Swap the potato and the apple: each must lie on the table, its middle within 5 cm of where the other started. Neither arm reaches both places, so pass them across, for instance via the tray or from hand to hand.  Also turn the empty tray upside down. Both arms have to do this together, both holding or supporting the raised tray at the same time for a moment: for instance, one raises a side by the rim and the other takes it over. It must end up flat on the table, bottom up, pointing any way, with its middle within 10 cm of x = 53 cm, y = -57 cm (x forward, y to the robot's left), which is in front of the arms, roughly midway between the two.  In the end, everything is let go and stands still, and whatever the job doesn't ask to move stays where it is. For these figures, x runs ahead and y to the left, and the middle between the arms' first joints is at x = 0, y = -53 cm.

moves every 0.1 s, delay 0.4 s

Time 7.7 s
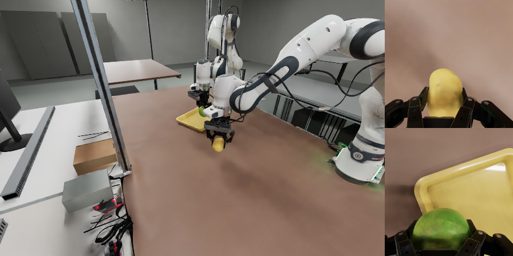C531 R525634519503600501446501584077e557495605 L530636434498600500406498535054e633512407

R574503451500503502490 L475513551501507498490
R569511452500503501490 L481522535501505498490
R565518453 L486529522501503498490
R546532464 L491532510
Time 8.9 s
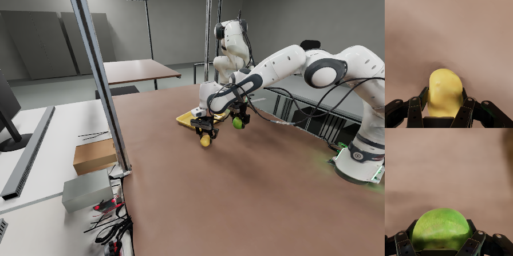C531 R573646493502600502446499584077e565506585 L519653462500600499412501547054e619536420

R502511492497502503490 L495504501
R502508493498502503514 L495504501501500501531
R502507494498502503508 L495504501501500501531
R501507494498502502508 L495504501501500501531
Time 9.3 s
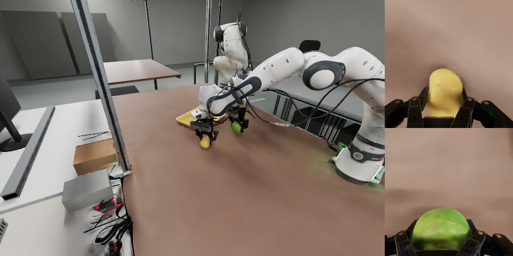C531 R573651492502600502446500584077e564509582 L519655462500600499412500547054e619537420

R501507494498502502500 L496503501501500500523
R501507495498502502500 L498500500501500500511
R501506496 L499497500
R501504498 L500496500
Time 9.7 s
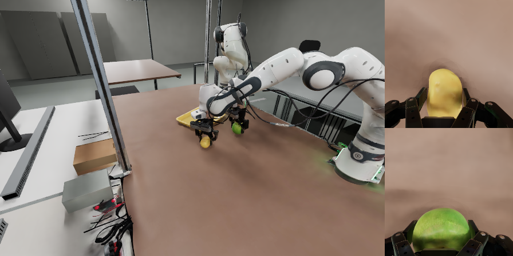C531 R573652492502600502446500584085e564510581 L518656462499600499412500547073e618538420

L501496500
L502497500
R499498500 L503498499
R499498500 L503498499
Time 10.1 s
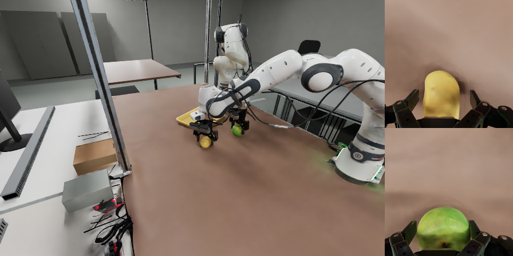C531 R573654491500600500447500585085e565510580 L517657462499600500412499547085e618539421

L503498500
L504498500
L504498501
L504498501
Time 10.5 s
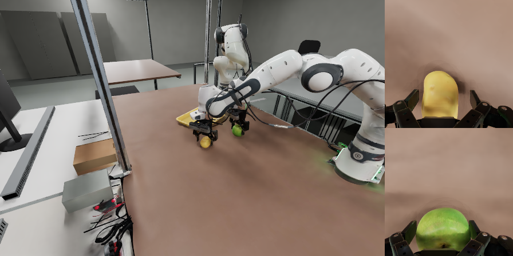C531 R573654490500600500448500585085e565511580 L517656463499600500412499547085e618539420

L504498500
L503498499
L504499499
L504499499
L504500500
L503500500
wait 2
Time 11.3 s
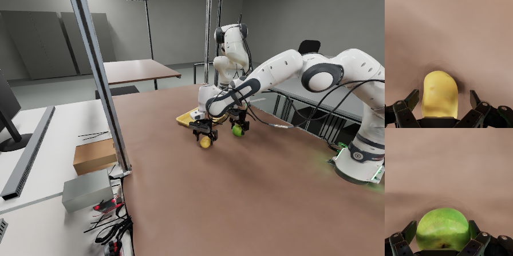C531 R573654490500600500448500585085e565511580 L517656462499600500412499547085e618539420

hold
hold
hold
hold
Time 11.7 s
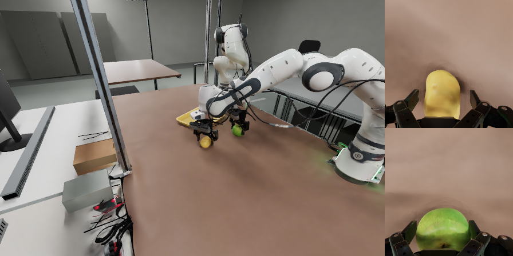C531 R573653490500600500447500585085e565510580 L518656462499600500412499547085e618538420

hold
R501499502
R501499502
R501499502
R501499502
R501499502
R501499502
R501499502
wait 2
R500493502 L499490500
R500486502 L499479500
R499473502 L500459500
R499462503 L500442500
R498454505 L507441494500505500500
R497450508 L514447489500509500500
R492459516501498498500 L527468477500517500500
R487470524502496497500 L538486467500523499500
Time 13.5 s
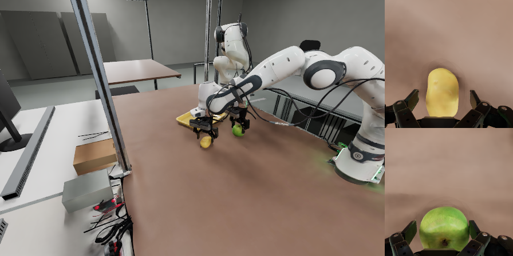C531 R573648490499600499447500585085e565508583 L517648462499600500411499546085e620534419

R476484535502494496500 L547498458500530500500
R468494543501493496500 L551502453500534501500
R459499545501491496500 L556502459500537502500
R453500543499490496500 L559499467499538503500
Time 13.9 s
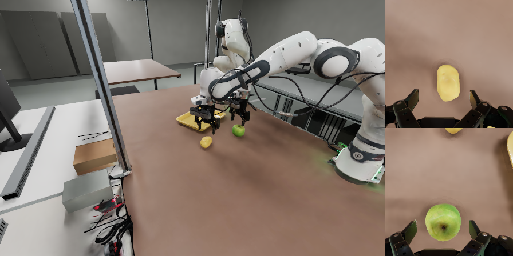C531 R569635492496600499446499584085e566501591 L521633458500600500419500558085e625523416

R448498528499489496500 L561497484499539503500
R443497514498489496500 L563496498498539504500
R441497493498489496500 L563496513498539504500
R441498478497490496500 L563496523499539504500
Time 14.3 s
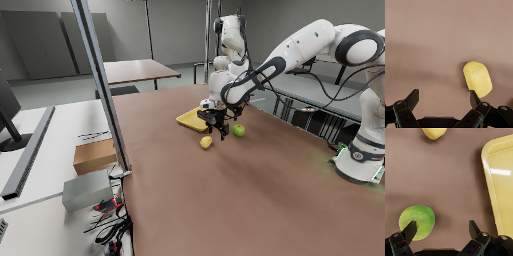C531 R556634506497600502439497579085e564497599 L535635445503600502444500583085e633512408

R442499463498490496500 L562496528499539504500
R444503452499490496500 L559495529499539504500
R451510439500489495500 L550496532499539505500
R456516430500488495500 L541496535499539505500
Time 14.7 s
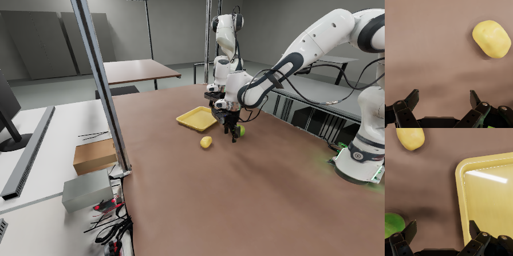C531 R537632511496600501430496571085e560496602 L555635447504600501480499598085e643502406

R469522420500487495500 L525497543500539505500
R479525415500487496500 L512498550500539504500
R492526414501488497500 L496500560501539504500
R503526415501489498500 L485503568501539504500
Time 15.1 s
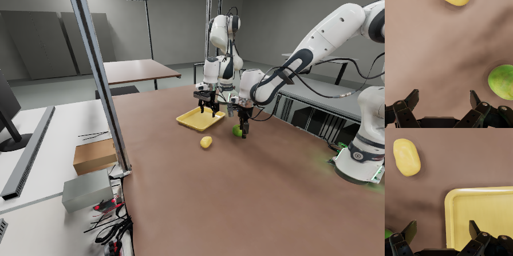C531 R521629501497600500423498564085e554500597 L574635457504600500519499598085e651497408

R509524424501490499500 L477506570502536503500
R510523433501491499500 L475510568501533501500
R506520448501493499500 L476511554501525500500
R503518459501494499500 L478510543501519500500
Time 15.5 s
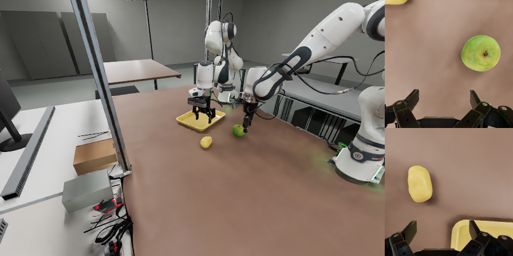C531 R516633482499600499417499555085e547512586 L579634471501600499555500583085e651497411

R500515472501495499500 L481507528501511500500
R499514480501496500500 L484504517500506501500
R500512486500496500500 L486501511500504502500
R501512488501497500500 L488500509500503502500
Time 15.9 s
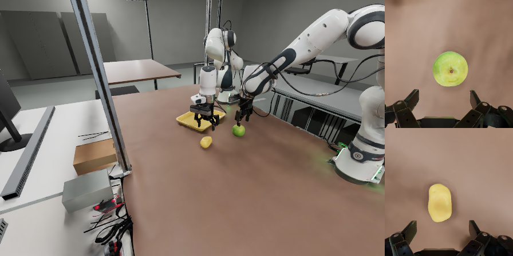C531 R519635467500600500414500550085e546522577 L577636487501600500576499564085e645502414

R502512489501497500500 L489500509500503502500
R502512489501497500500 L489500509
R502510489 L491501508
R499506489 L494502507
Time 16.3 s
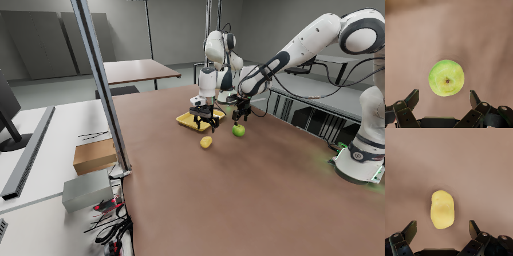C531 R518636465500600499413500550085e545526574 L575637489502600500579499562085e641505415

R497501492 L497502504
R497496495 L499502502
R498495498
R499495501
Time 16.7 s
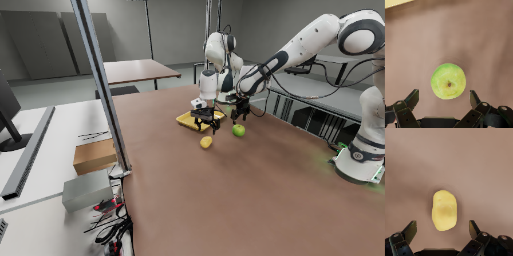C531 R519640464500600501412499547085e546528573 L573636491500600500580500560085e641506416

R501497502 L501498499
R502499503 L501498499
R502499503 L501498499
R502499503 L501498498
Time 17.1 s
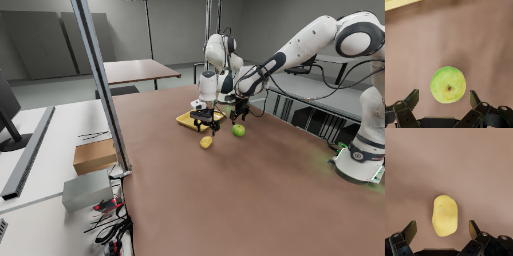C531 R518639462499600500412499547085e546530571 L572637492500600500580500559085e639507416

R502499503 L501498498
R502499503 L501498498
R502499503 L501498498
R502499503 L501498498
R502499503 L501498498
R502499503 L501498498
R502499503 L501498498
R501498502 L501499498
R501498501
R500498501 L502501499
L502501499
L502501499
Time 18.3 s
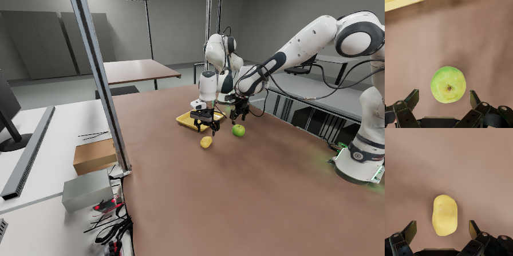C531 R518639462499600501412499547085e546530571 L572636492500600500580500560085e640507416

R499509497 L502508501
R497518494499501499500 L503515503
R497529493 L502527504
R498539492 L500537505
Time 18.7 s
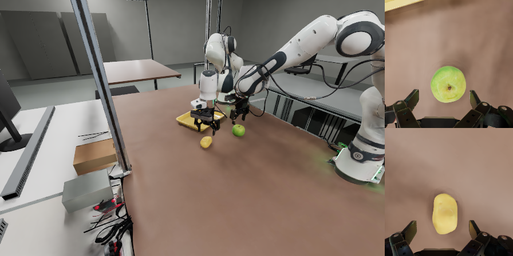C531 R519639463499600501412499547085e546529572 L573637491500600500580500560085e640506416

R499545490 L497545508
R499546490 L496549509
R499541489 L495546510
R499534488 L493540510
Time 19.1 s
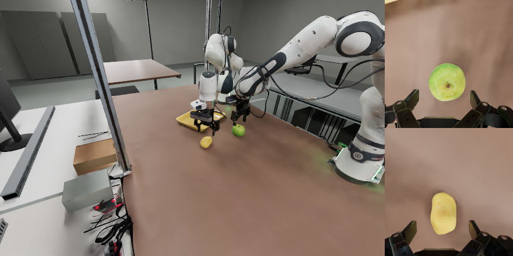C531 R518642464499600501412499547085e545531571 L574640490500600498580501560085e639508416

R498523487 L492527510
R497514486 L490517511
R497509486498500501460 L489510511502500500460
R497507486498500501460 L489508510502500501460
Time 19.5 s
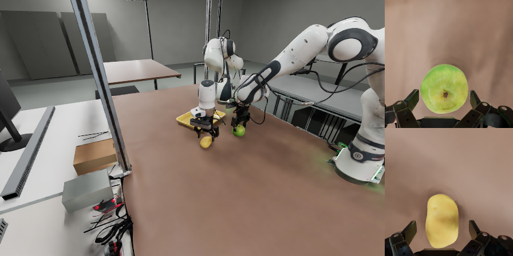C531 R519653464501600501412500548085e544535569 L576651490501600498580500560085e635511418

R497507486498500501460 L490508510502500501460
R497507486498500501460 L492509509502500500460
R497507486498500501460 L493510508502500500460
R497507487498500501460 L495509507501500500460
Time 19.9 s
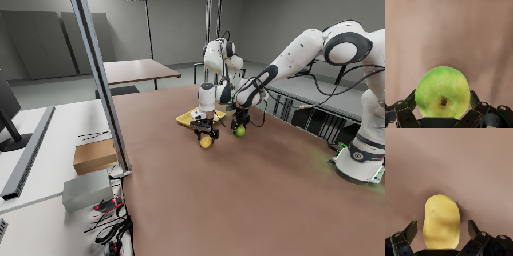C531 R519655465501600501412500548068e544536569 L575653490501600499580500560075e633514419

R497507489498500501460 L497508505
R497507490 L498508504
R497507491 L498508504
R497507491 L499508504
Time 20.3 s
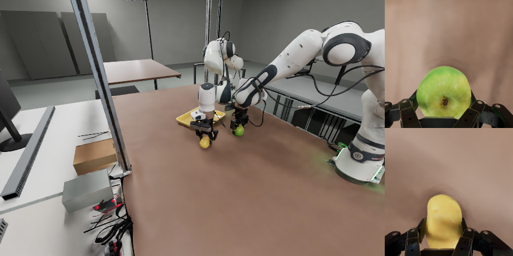C531 R519655463501600501412500548055e544537569 L574653491500600499580500560075e633514419

R497507491 L499508503
R497497491 L499499503
R497486491 L499490503
R494466495 L499470500
R492446500 L500452496
R481439519 L501442477
R472437539 L501439457
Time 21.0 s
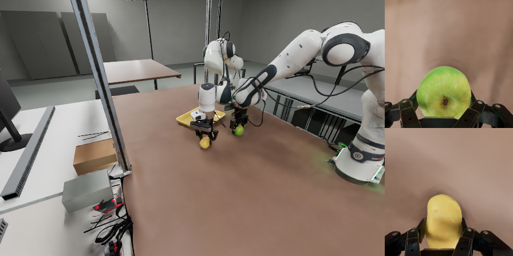C531 R519655463501600500412500548055e544537569 L573653492500600499580501560075e633514419

R460453563 L502453431
R453469582502500498490 L506470412
R451482592502500497490 L509485402
R452489593 L510492401
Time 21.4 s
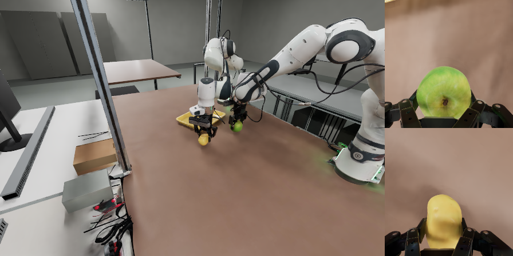C531 R512642463498600498412499548055e543530573 L569640489499600501579500561075e638509415

R454490591 L509495406
R456489588 L509494409
R457487586 L508493411
R457486585 L507492411
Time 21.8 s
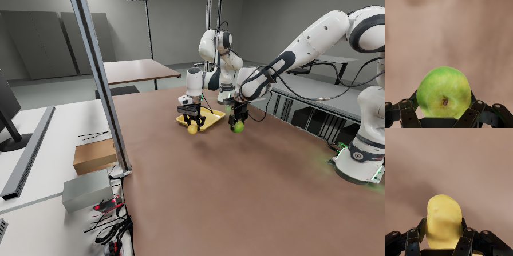C531 R496639483499600500412499548055e539520582 L565636465500600499579501561075e644502407

R456486585 L506492411
R456487584 L505492411
R456487583 L505493411
R456488582 L504493412
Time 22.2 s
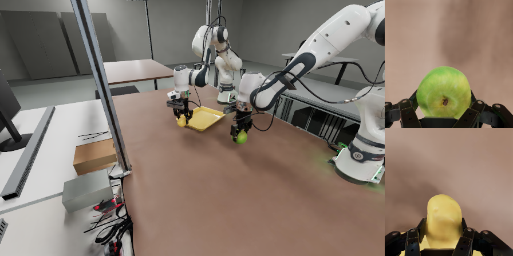C531 R477640510501600501412500548055e534512595 L563636435501600500579499561075e649498397

R456488581 L504493413
R455488579 L503494414
R455488578 L502493415
R455488577 L499493416
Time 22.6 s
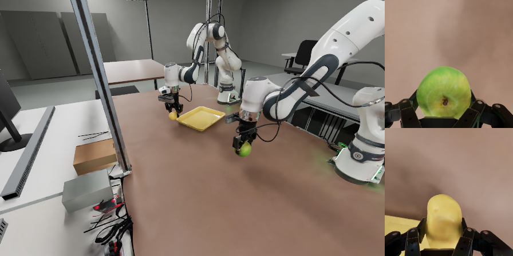C531 R462640532501600501412500548055e531509604 L560636410501600499579500561075e652497391

R457492573 L497499424
R459496568 L496507432
R470509549 L497523456503501499490
R478522531 L498537474504501498490
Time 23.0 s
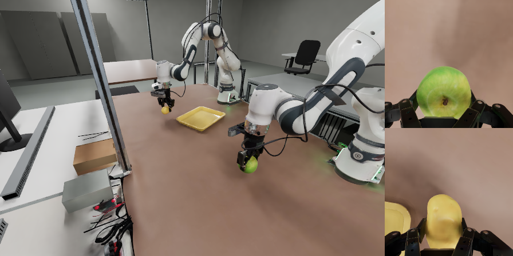C531 R446640556501600501412500548055e527508612 L559635382500600498579501561075e653497385

R489533511 L498542491503502499490
R495539500 L497541498502502500490
R497534496 L497533500
R495526496 L497524500
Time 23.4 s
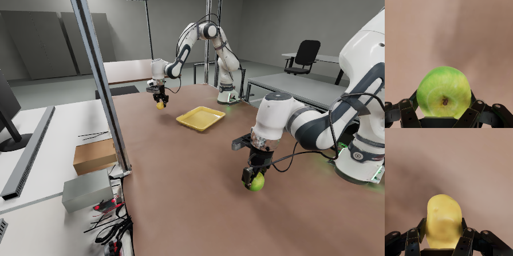C531 R435641576501600502413500549055e523509618 L559639364500600498579501562075e651500378

R494517497 L498517499
R493511497 L498513499
R493506498 L499507498
R493506498 L499503498
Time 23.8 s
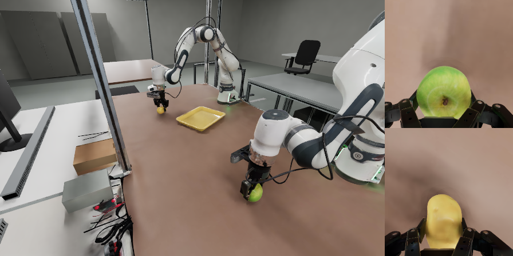C531 R436654576502600501413501549055e519513617 L558651364501600501580499560075e646505374

R493506498499499502530 L499500498499500500514
R493506498499499502530 L500500498499500500510
R493506498499499502530 L500500499500500500510
R494505499499499501521 L501500499500500500506
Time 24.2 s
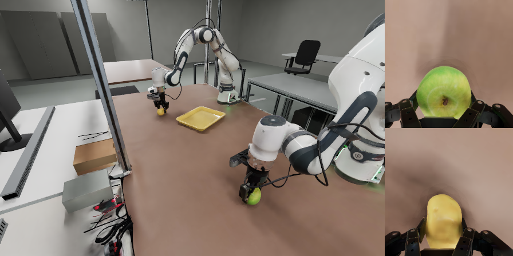C531 R436655576502600500413501549056e517515617 L558654364501600501580499560075e643508373

R495501500500499501510
R496497500
R498495500
R500495500
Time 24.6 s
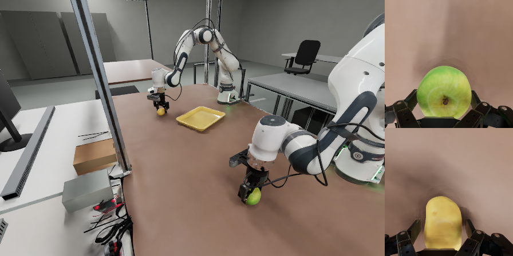C531 R435658576501600499412501548085e516516617 L558654364501600500580499560085e643508373

R502496501
R503497501
R503497502
R503497502
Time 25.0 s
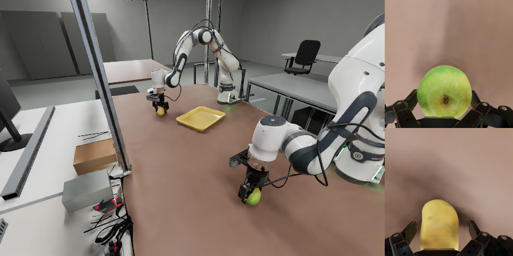C531 R433657575500600499412500548085e516517616 L558654363501600500580499560085e643508373

R503497502
R503497502
R503497502
R503497503
R503498503
R503498503
R504499503
R504500502
R503500501
hold
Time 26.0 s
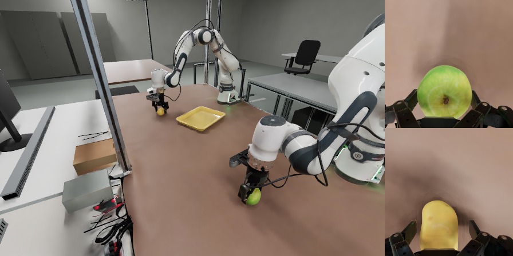C531 R433657575500600499412500548085e516516616 L558654363501600500580499560085e643508373

hold
hold
hold
R499490500 L500490501
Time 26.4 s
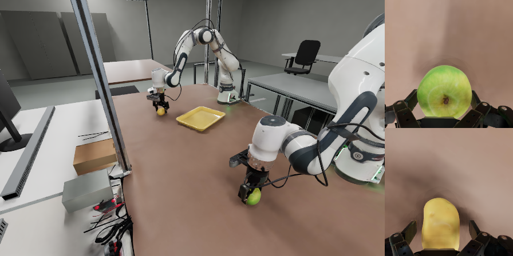C531 R434657576500600500412500548085e516516617 L558654363501600500580499560085e643508373

R499480500 L500480501
R499460500 L500460501
R500443500 L501441500
R510439495500501500470 L504436502500496499500
R521443490500501501470 L506437503500492498500
R544463479501503503472 L507452507500485498500
